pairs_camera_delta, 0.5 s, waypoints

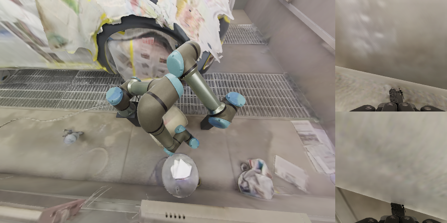R -54 -3 1088, 11 84 53, -60 49 -64, 0. L 127 225 974, -21 0 98, -63 76 -13, 0. Camera 1147, -2 -43 -90

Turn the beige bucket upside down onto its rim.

R: position x=+4 y=-31 z=-43 rotation rx=+0.0 ry=+0.4 rz=-0.3 grip=-1 | L: position x=-8 y=-33 z=-43 rotation rx=+0.0 ry=-0.4 rz=-0.5 grip=+1
